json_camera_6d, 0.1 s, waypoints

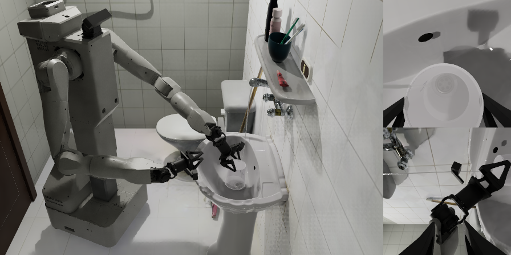R 43 136 1733, 85 -34 40, 2 79 62, 33. L 231 192 1897, 58 78 24, -38 52 -77, 86. Camera 1368, 0 -83 -56
{"right": {"position": [0.043, 0.136, 1.733], "rotation": [0.523, 0.518, -0.677, 0.022, 0.786, 0.618], "gripper": 0.033}, "left": {"position": [0.231, 0.192, 1.897], "rotation": [0.723, -0.353, -0.593, -0.377, 0.519, -0.768], "gripper": 0.086}}

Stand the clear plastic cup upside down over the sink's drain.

{"right": {"position": [0.043, 0.136, 1.733], "rotation": [0.524, 0.512, -0.680, 0.015, 0.793, 0.609], "gripper": 0.034}, "left": {"position": [0.234, 0.199, 1.903], "rotation": [0.727, -0.357, -0.587, -0.374, 0.511, -0.774], "gripper": 0.079}}
